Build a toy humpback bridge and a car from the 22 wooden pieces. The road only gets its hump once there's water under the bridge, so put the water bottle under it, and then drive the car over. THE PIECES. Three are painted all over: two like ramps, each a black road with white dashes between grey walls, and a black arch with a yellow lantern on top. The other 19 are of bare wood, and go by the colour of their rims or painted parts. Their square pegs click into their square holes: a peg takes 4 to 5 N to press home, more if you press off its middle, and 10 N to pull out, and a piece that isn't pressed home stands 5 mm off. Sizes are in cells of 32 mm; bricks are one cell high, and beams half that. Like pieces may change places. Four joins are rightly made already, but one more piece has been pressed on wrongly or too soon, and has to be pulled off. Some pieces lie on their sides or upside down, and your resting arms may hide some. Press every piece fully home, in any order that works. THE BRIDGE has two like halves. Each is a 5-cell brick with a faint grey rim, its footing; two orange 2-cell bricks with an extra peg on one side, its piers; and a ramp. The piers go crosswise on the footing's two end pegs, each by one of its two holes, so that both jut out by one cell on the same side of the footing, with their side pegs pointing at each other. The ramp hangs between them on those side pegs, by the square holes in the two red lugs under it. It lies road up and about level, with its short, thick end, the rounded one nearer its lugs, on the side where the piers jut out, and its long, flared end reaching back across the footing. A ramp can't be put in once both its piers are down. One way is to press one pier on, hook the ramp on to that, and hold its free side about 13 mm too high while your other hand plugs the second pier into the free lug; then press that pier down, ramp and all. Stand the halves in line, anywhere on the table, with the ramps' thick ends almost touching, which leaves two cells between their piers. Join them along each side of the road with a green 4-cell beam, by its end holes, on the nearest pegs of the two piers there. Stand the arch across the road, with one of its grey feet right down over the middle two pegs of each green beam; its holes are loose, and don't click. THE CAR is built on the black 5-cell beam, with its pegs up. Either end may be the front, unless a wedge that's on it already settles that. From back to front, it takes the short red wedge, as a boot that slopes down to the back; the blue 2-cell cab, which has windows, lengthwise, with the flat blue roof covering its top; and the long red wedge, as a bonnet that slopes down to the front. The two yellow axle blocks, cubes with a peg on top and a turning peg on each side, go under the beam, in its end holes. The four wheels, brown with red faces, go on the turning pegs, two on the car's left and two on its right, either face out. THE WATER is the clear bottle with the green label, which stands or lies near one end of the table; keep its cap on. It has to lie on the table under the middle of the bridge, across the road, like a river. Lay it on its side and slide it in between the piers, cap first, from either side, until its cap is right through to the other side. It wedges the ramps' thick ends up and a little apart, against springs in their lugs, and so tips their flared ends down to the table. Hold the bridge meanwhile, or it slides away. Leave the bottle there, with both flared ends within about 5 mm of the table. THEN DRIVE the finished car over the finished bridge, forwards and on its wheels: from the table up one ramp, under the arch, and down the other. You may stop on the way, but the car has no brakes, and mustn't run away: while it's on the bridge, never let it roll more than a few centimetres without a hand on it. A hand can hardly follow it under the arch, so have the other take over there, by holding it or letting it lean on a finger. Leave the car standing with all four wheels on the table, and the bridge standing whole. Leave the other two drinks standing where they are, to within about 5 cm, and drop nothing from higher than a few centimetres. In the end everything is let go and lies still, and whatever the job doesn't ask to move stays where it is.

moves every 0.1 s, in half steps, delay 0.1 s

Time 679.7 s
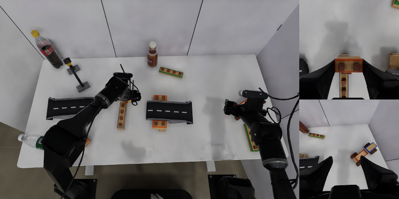C565 R591670329507568573599500490079 L475700349501596527600501494063

L496526484489500505490
L496526484490500506490
L494524485491500506490
L491538478486500508490
L490554470480500510490
